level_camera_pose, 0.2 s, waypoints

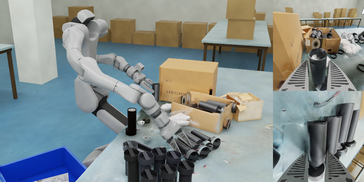R 244 812 1364, 61 79 -4, 73 -53 43, 56. L 129 721 2009, 76 44 -48, -53 1 -84, 66. Camera 850, 0 34 94, 100 0 0
R561703591561579496573447543056 L532680752576544452447501416066

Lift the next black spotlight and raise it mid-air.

R561703591561579496573447543054 L532675752576544452447501415067
